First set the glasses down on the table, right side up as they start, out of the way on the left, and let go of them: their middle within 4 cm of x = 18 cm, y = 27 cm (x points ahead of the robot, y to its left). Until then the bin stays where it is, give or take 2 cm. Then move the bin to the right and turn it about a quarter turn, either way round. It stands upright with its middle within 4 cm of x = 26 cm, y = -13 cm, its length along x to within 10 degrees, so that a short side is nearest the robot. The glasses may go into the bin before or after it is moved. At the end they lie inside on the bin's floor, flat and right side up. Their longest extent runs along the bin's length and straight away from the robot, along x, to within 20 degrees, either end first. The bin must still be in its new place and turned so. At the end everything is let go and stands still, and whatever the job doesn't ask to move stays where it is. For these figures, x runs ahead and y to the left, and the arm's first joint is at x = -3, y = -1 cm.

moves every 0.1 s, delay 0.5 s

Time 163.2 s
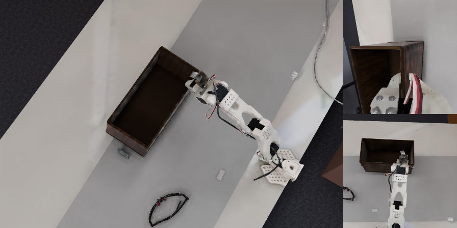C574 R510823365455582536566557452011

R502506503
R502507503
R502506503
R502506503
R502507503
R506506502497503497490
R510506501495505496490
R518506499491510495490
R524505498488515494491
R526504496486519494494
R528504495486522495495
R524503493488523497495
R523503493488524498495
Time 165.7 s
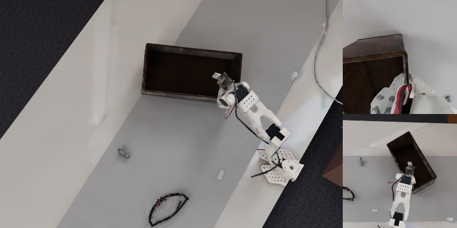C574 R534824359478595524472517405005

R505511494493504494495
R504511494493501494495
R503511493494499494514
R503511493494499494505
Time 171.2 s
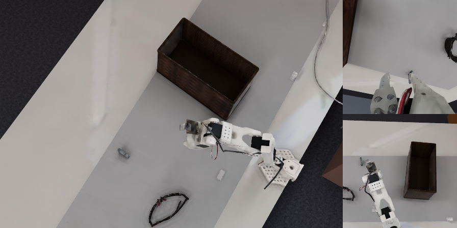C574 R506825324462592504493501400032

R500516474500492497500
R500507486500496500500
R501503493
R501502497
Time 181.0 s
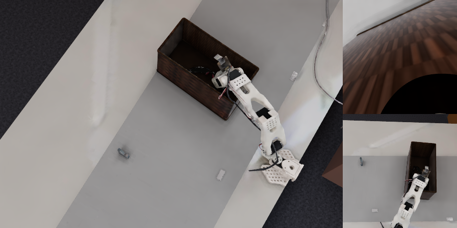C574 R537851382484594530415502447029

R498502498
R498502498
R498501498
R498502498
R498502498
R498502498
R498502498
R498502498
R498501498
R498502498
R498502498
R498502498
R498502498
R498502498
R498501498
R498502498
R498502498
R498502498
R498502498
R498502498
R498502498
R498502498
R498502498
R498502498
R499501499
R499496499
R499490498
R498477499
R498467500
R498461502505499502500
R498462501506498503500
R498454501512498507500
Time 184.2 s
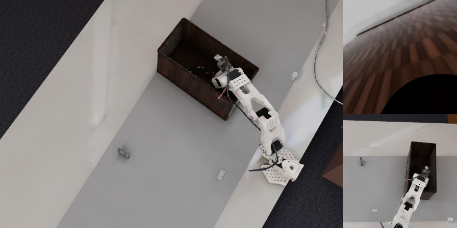C574 R537850381485595528415502447029

R497447501519499511500
R494447490518495511500
R490452479515492510500
R485467463508485505500
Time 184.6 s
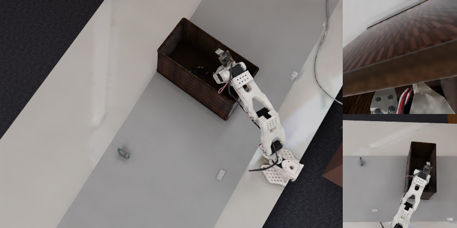C574 R537836381483594531416502446029

R484480450501481500500
R489489443499478498500
R494491442500477499500
R500492442502477502500
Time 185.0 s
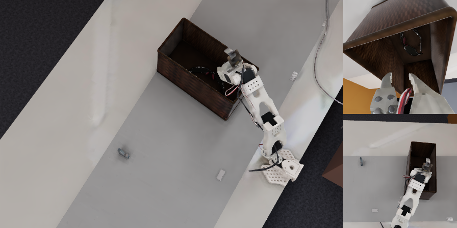C574 R535815377468580550418503443029

R505492445503476504500
R506494460503482504500
R505496475502488503500
R503499488501494501500
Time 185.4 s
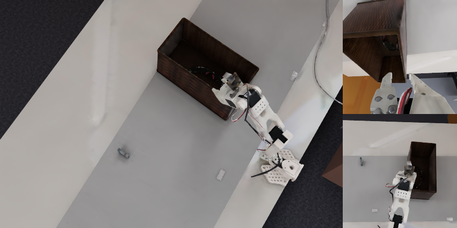C574 R530808355454579540438503422029

R502500496
R501502498
R500501498
hold
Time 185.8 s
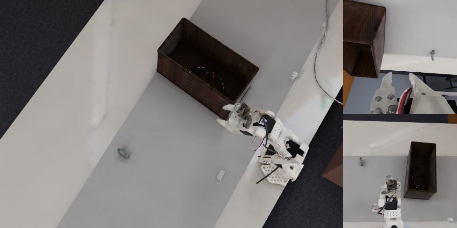C574 R532805338440575529459503409029

hold
hold
hold
hold
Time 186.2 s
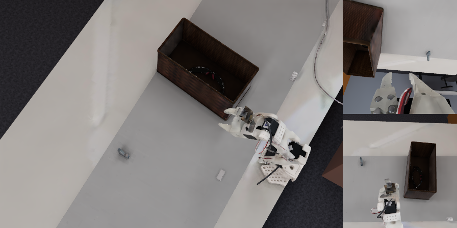C574 R532806337440575528461503408029

hold
hold
hold
hold
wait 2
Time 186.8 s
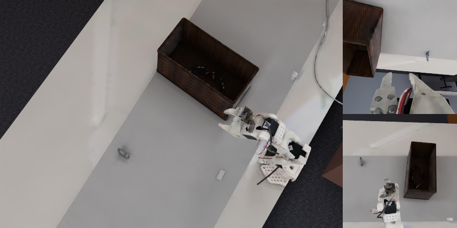C574 R532806337440575528461503408029

hold
hold
hold
hold
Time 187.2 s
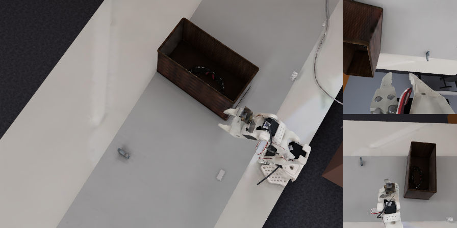C574 R532806337439575528461503408029

done
